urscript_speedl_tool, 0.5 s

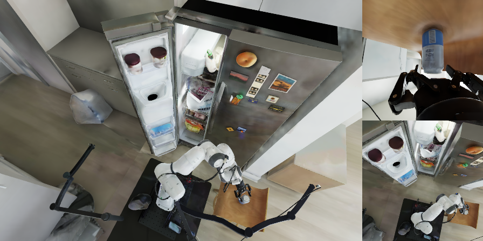R 552 1598 215, 38 44 -81, 90 4 44, 88. Camera 2299, 0 85 53, 100 0 0

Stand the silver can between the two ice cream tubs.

speedl(in_tool([0.000, 0.001, 0.003, 0.00, 0.01, 0.02]), a=5)
rq_move(3)
